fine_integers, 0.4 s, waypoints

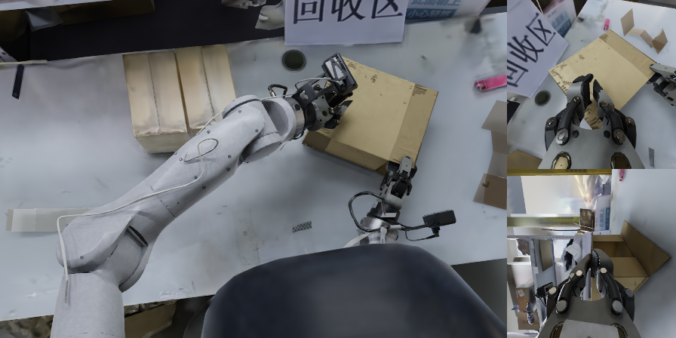R 367 -314 112, 84 -54 0, 0 -1 -100, 2. L 495 -194 163, 30 -83 -47, -94 -34 0, 0. Camera 191 34 969, 22 -3 -97, -12 -99 0
36748,-31433,11217,-8891,16166,-16224,219,49527,-19418,16266,18683,-13069,11259,0

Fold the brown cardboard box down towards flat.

36772,-31430,11191,-8888,16152,-16218,0,50400,-20897,16301,18740,-13250,11139,12
